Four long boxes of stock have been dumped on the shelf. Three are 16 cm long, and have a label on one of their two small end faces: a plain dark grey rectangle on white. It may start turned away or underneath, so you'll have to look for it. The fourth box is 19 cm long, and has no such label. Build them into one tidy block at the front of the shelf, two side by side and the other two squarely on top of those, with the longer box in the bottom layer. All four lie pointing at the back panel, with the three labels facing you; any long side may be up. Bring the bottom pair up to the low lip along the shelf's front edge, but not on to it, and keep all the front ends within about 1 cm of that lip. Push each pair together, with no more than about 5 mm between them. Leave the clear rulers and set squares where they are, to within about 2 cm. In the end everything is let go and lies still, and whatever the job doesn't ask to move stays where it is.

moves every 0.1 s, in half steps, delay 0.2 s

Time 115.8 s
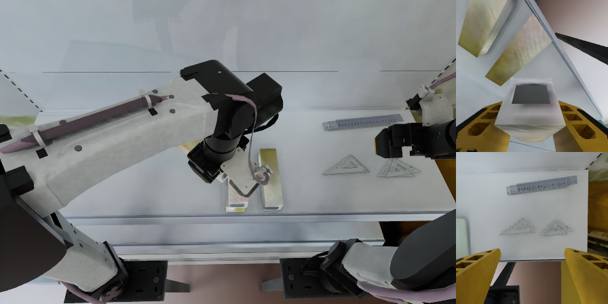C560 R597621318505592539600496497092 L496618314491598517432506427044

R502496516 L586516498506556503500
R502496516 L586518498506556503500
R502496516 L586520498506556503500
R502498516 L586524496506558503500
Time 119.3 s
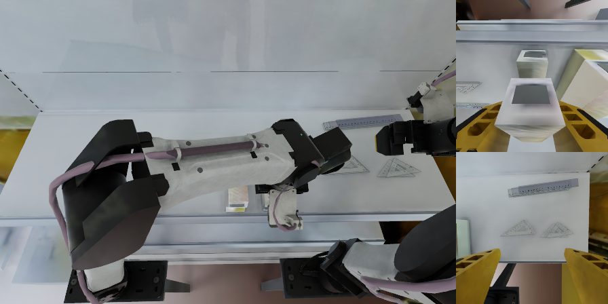C560 R597621320503592540600498498092 L531636309506596526400507497044

L502508500
L502508500
L502508500
L502508500
L502506500
L502504500
hold
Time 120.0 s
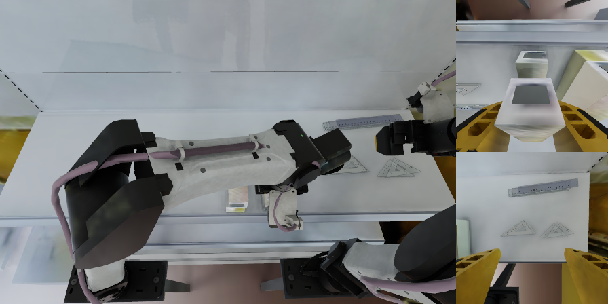C560 R597621320503592540600497498092 L531636309505596526400506497044

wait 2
L502504498
L502510496498498502500
L501516494
L499518494
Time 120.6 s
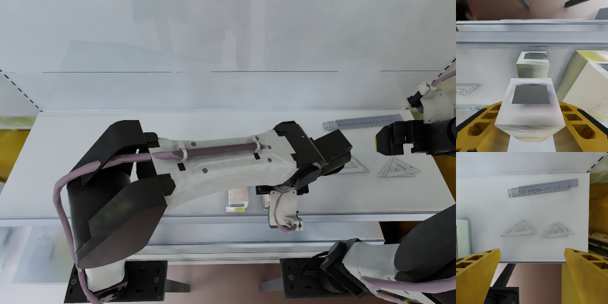C560 R597620320503592540600497498092 L532637309505596526400506497044

L500510496
L500504496
hold
hold
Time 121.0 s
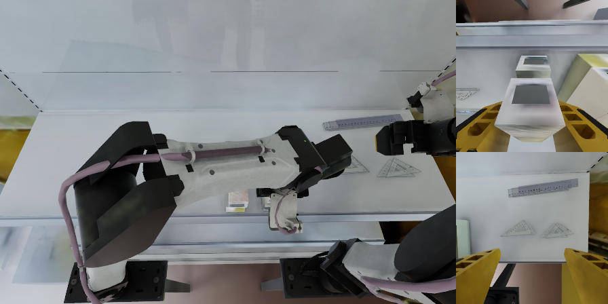C560 R597620320503592540600497498092 L532639308504597526400504498044

hold
L496502500
L496502500
hold
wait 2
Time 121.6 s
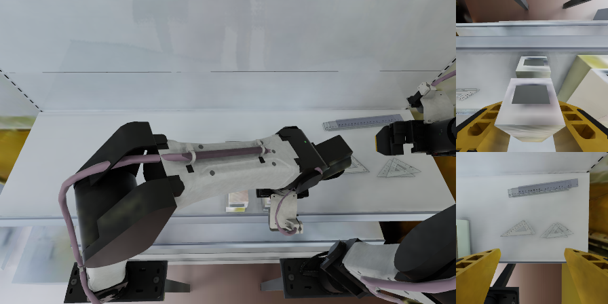C560 R597620320503592540600497498092 L532639308504597526400504497044

L498506500498496502500
L496512500498498504500
L496516500497498506500
L496510500
L498508500
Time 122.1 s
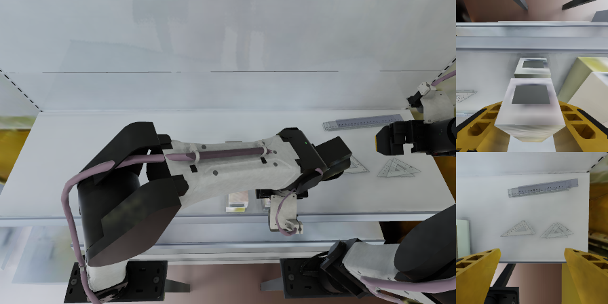C560 R597620320503592540600497498092 L532641308502597525400503496044

L498508500498500504500
L496512498497500506500
L496518498497500506500
L500500500500500500500
L500500500
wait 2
L498502500500500500523
L498502500500500500523
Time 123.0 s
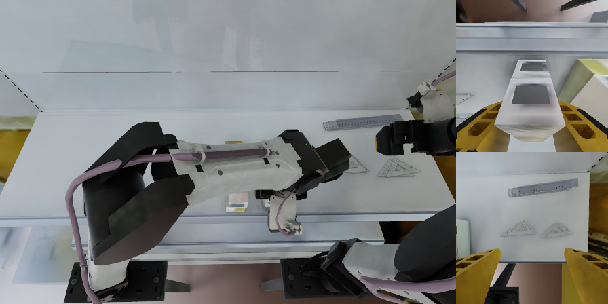C560 R597620320503592540600497498092 L532642308501597525400502496044

L498502498500500500512
hold
hold
hold
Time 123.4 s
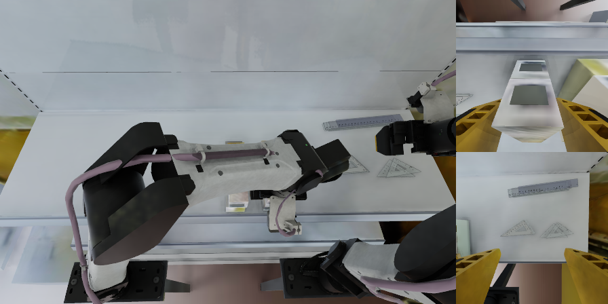C560 R597620320503592540600497498092 L531643308500597525400501496066

R492504499502492502495 L502490500
R482510498502484502495 L504478500501500494500
R463520496504470504492 L506464501503500490500
R447530494505458506492 L506448501504500485500
R434540487503448508494 L508426501506500481500
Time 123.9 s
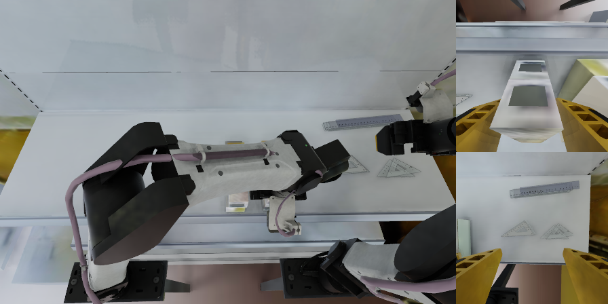C560 R597620320501591541600498501087 L531643308500597525400501496066

R426538488507442507500 L510408503509500477500
R420538489507438507500 L505402507509498477500
R416538487509438507500 L497402512508496479500
R416536485509438507500 L483410524506492483528
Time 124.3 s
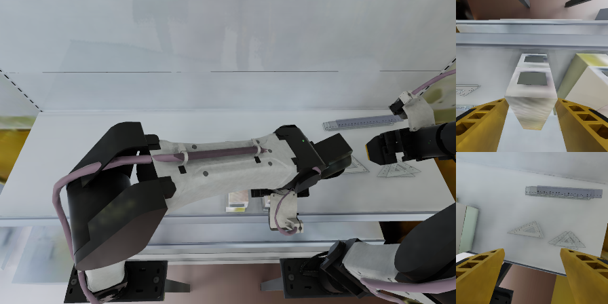C560 R590625320489590542597501523081 L532636308506596527400507496066

R418538483509438509500 L476414535506486483528
R420536485509438509500 L462422555506480485513
R422538483507440509500 L449428566506476485500
R438532483505454507500 L462440553507480487500
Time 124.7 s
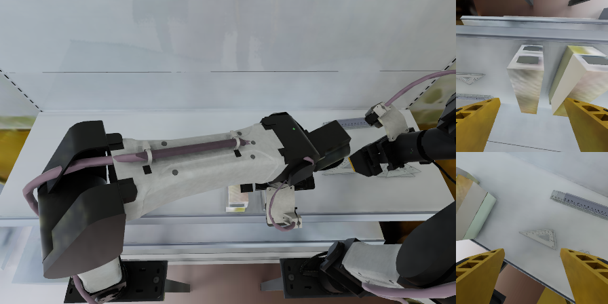C560 R580630320474588541587502550081 L528628310508595529401511493093

R439532481503456508500 L458448551507480489500
R437534481503456510500 L450456552505478491500
R441534481501460510500 L448460552505478491500
R441536479501458510500 L440460555505478491500
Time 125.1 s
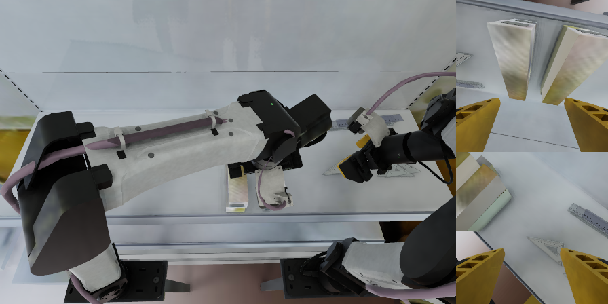C560 R573633320464585537573501569081 L521625318507595531402513482093

R437534479501454510500 L436464554503478494500
R441534479501460510500 L441468547503480494500
R441534477501458510500 L439470545504480496500
R439534475503456510500 L435468548504478496500
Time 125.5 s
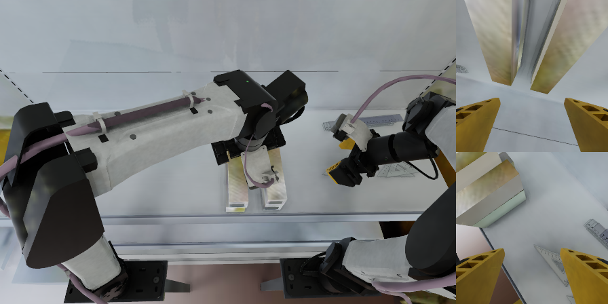C560 R566637320454584531557501582081 L512623328504594533406514470093

R445532478501460508500 L440468543504480496500
R445532476503460508500 L439468547504480496500
R443532476503458508500 L437464551503478494500
R447530476503462508500 L445464549505480493500
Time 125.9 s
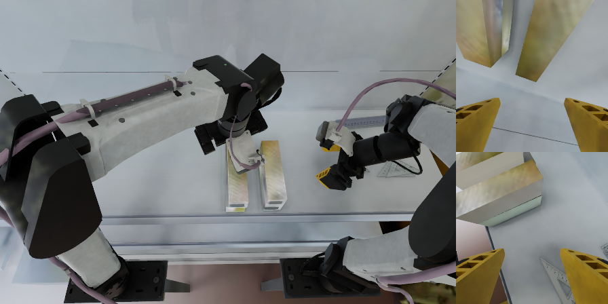C560 R559641320447582522540501592081 L503623335500595533410514459093

R447534476501462510500 L448462554507480493500
R447536476501462510500 L454462552507482493500
R449536474501464508500 L454464552506482495500
R455536473499472508500 L459472545504486496500
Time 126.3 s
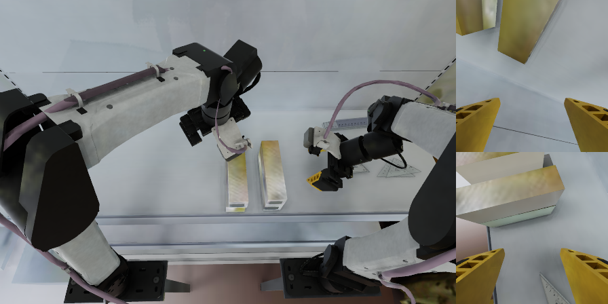C560 R552644320442580514522499598081 L493621343496594533415514449093

R461536474499478506500 L466480540504488498500
R465536474497482506500 L472484533502490498500
R467532472495486507500 L477484531502492498500
R473526473494490505500 L483482524502494498500
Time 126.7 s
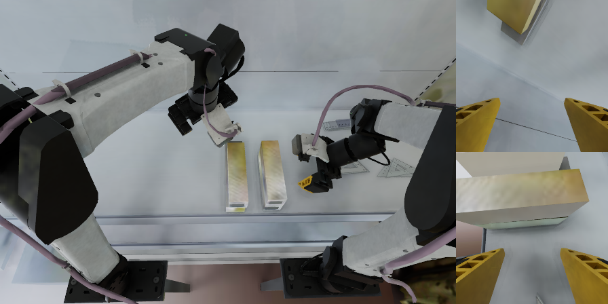C560 R547649320439579508509496600081 L487619348494594533420516442093

R477524472493492505500 L484484522
R479524472493494505500 L484484522502496498500
R479526472493494505500 L482484522502496498500
R479526472493496505500 L484484522502494498500
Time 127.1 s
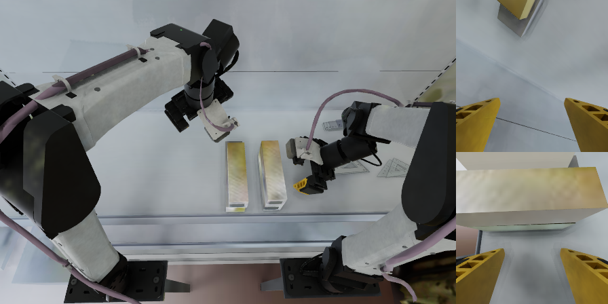C560 R544652320439579507505495600081 L484619351493594533422516439093

R479522472491496505500 L486484520
R482518470491498505500 L490484517
R485514472490498503500 L491484513
R487512473490498503500 L493484511
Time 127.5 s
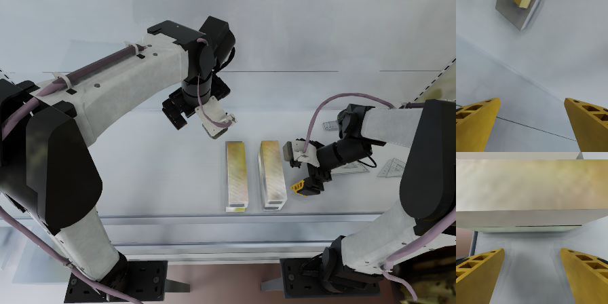C560 R543654320438578506503494600081 L483619353492594533423516438093

R487510473490498503500 L493484511
R489510475490500503500 L493484511
R489510475490500503500 L493484511
R489510473490500503500 L493486511
R489510475490498503500 L495484511
R489510475490498503500 L497488510
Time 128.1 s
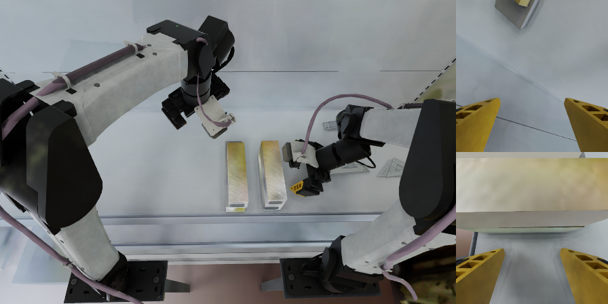C560 R543655320438578506503494600081 L482619353492594533424516437093

R489510475492498503500 L497490508
R489510477492498503500 L497492506
R489508475492498503500 L497492506
R489508475492498503500 L497492506
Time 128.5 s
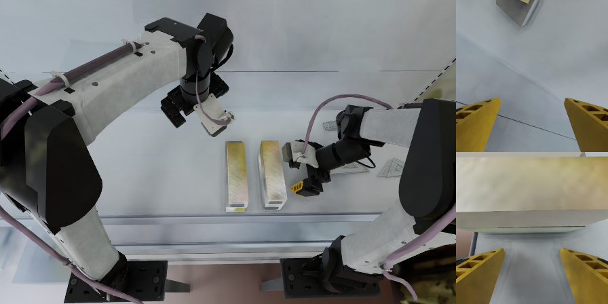C560 R543655320438578506503495600081 L482618353492594533424516437093

R489508475492498503500 L499492506
R489508475492498503500 L497492506
R489508477492498503500 L497492506
R489508477492498503500 L497492506
R489508477492498503500 L497492506
R489508477492498503500 L497492506
R489508477492498503500 L499494506
R490508479494500503500 L500496504
R492506485
R497502492
R498500496
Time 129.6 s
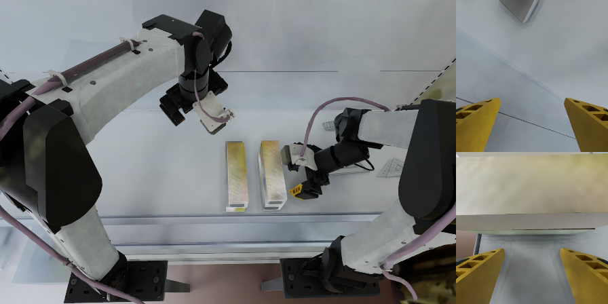C560 R542656317437578504502497600081 L482617354492594534425517437093

hold
hold
R492500497500500498500
R485498496500500496500
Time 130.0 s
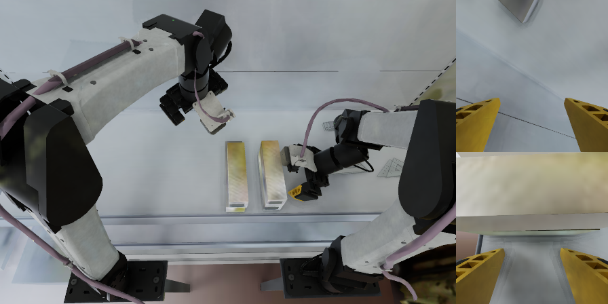C560 R542656317437578503502498600081 L482617354492594534424517437093

R477498495499500492500
R475494497501502488500
R474492499502504482500
R474492501502506480500
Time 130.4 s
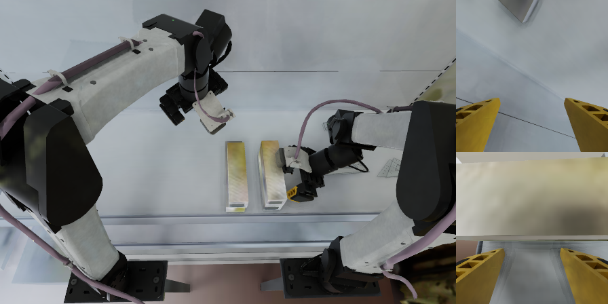C560 R538657316438578501500499600081 L482617354492594534424517437093

R474494499499506478500
R473496497499508478500
R473496497499508478500
R478494499502508480500
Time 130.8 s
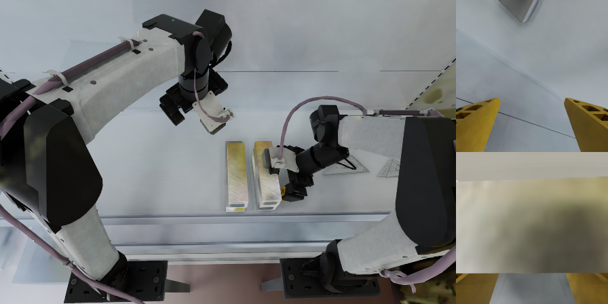C560 R532656316444583501499498600081 L482617354492594534424517437093

R488494501502508484500
R493494505502508486500
R493494505505506487500
R491492507505506487500
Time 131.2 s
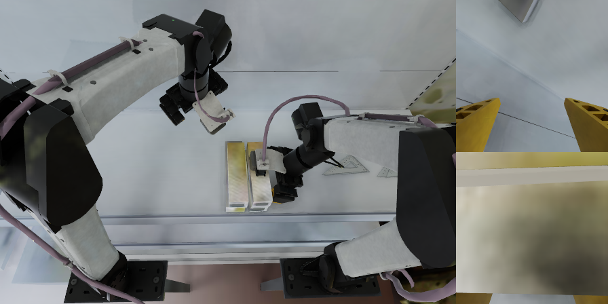C560 R528656315451587500499499600081 L482617354492594534424517437093

R493490509507506489500
R493488511507504491500
R489486513509504491500
R489486513509502493500
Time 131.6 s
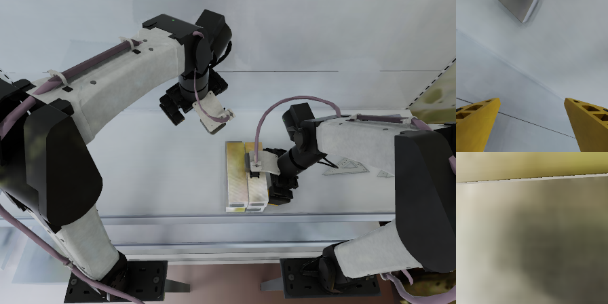C560 R526657313456590499501501600081 L482617354492594534424517437093

R492484515509502495500
R496482517510502499500
R496482519510502499500
R496480519510502501500
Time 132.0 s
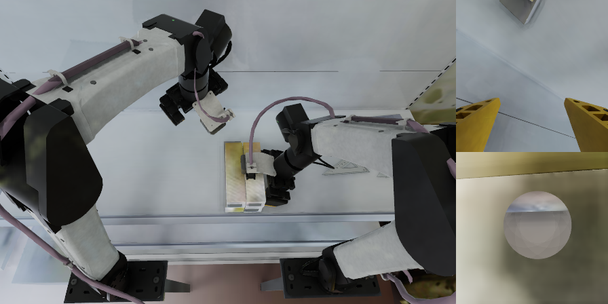C560 R526657313460592499501502600081 L482617354492594534424517437093

R496480519510502501500
R498480518510500501500
R498480518510500501500
R496480519510500501500
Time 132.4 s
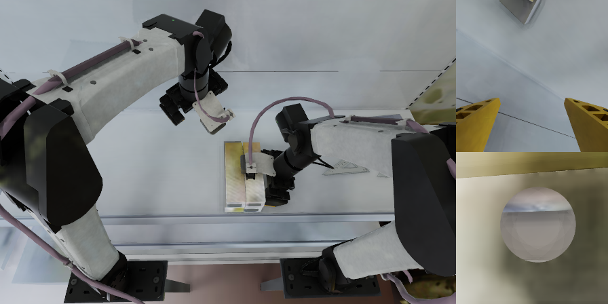C560 R525657313460592499502502600081 L482617354492594534424517437093

R498480518510500501500
R496480519510500501500
R496480519510500501500
R498480518510500501500
R498480518510500501500
R496480519510500501500
R496480519510500501500
R498480518510500501500
R498480518510500501500
R496480519510500501500
R496480519510500501500
R498480518510500501500
R498480518510500501500
R498480518510500501500
R496480519510500501500
R496480519510500501500
R498482518510500501500
R514466519508500501500
R532450518508500503500
R545410521511500509500
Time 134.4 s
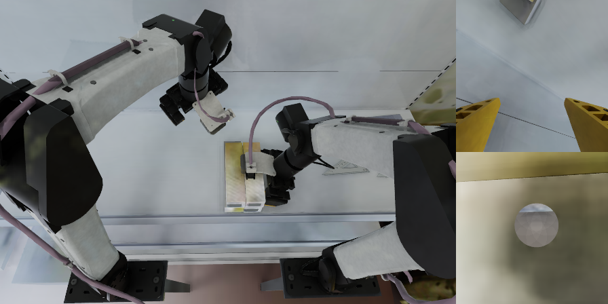C560 R525657313460592499502501600081 L482617354492594534424517437093

R551382524514498513500
R537362528516496518500
R525356527519494522500
R515382522518492520500
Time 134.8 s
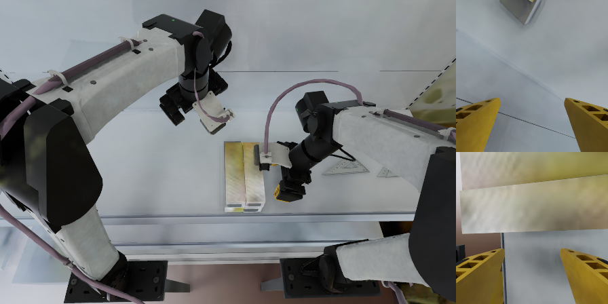C560 R532644312458591498505505600081 L482617354492594534424517437093

R510406519518494516500
R506444513513494511500
R503466512511496507500
R505480509508498503500
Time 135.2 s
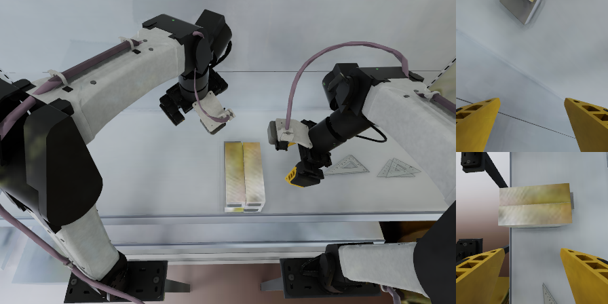C560 R535628315450587500503501600081 L482617354492594534424517437093

R505484507506500501500
R507484507506500501500
R507484507506500501500
R507484507506500501500
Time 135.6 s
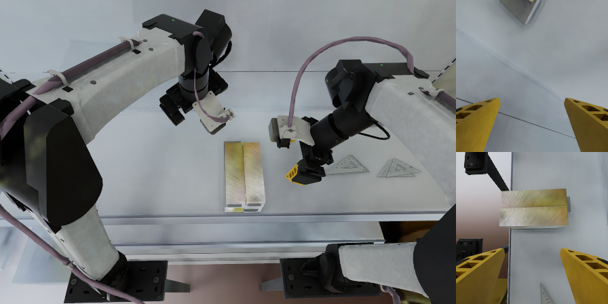C560 R534626315449586501502500600081 L482617354492594534424517437093

R507484507506500501500
R507484507506500501500
R505486509506500501500
R507486509506500501500
R507486509506500501500
R507486509506500501500
R505486507506502501500
R505486507506502501500
R505488506
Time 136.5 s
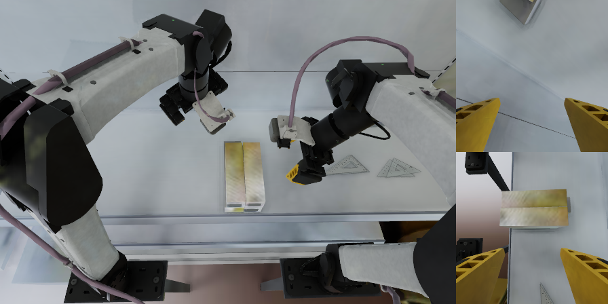C560 R534626315448586501501499600081 L482617354492594534424517437093

R505488506
R505488506
R505488506
R505488506
R505488506
R502492504
R500494500
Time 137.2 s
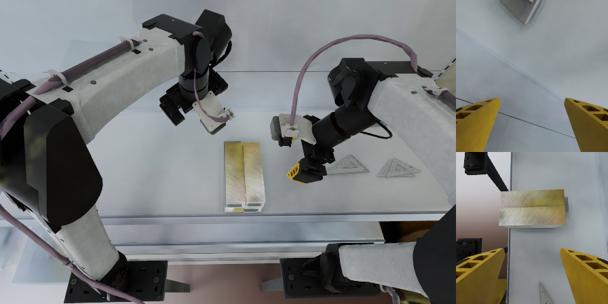C560 R535625316448585502502499600081 L482617354492594534424517437093

hold
hold
hold
hold
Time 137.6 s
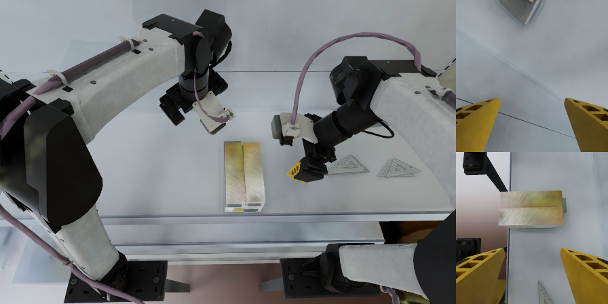C560 R535625316448585503502497600081 L482617354492594534424517437093

hold
hold
hold
hold
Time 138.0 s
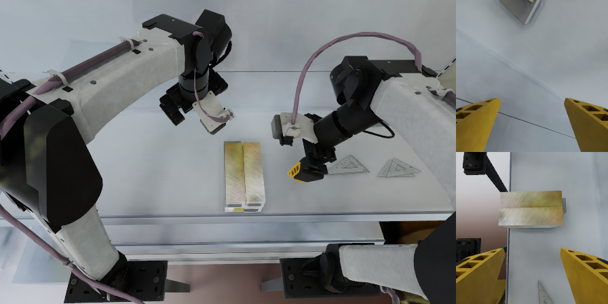C560 R535624316448585504502497600081 L482617354492594534424517437093

hold
hold
hold
hold
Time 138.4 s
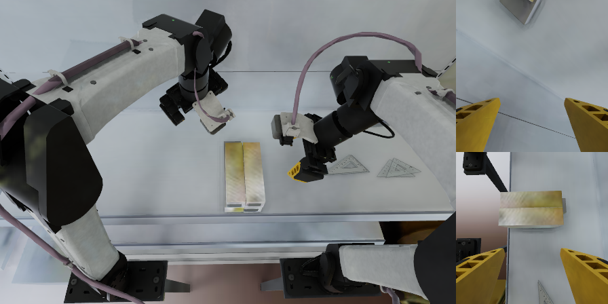C560 R535624316448585504502497600081 L482617354492594534424517437093

hold
hold
hold
hold
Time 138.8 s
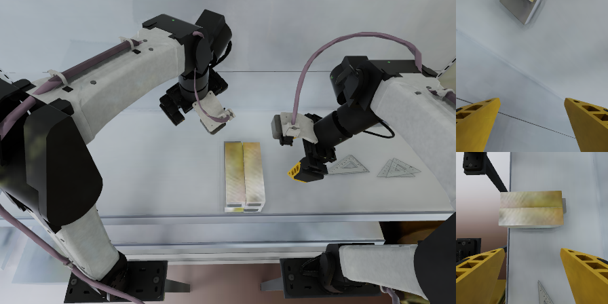C560 R535624316448585504502497600081 L482617354492594534424517437093

done
